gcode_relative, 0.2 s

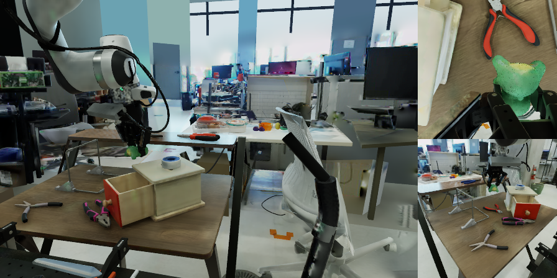R 702 38 116, 15 -6 -99, 36 93 0, 36. Camera -56 -398 373, 94 25 -25, 26 -97 0

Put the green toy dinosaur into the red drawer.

G91 G1 X-41.2 Y-20.7 Z16.9 A0.9 B1.9 C-4.7 S0.4
